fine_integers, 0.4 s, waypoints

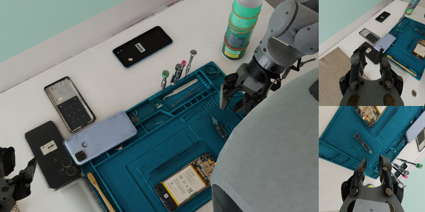R 283 -143 85, 5 49 -87, 69 62 39, 33. L 399 302 159, 57 -70 -42, -77 -63 1, 34. Camera 29 236 858, 39 -28 -88, -58 -82 0
28264,-14278,8545,-10945,-26966,-7371,3344,39873,30201,15855,20945,-9843,13323,3370

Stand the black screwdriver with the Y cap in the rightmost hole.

24689,-12021,7694,-6693,-30497,-3477,3400,39872,30177,15847,20941,-9843,13314,3406
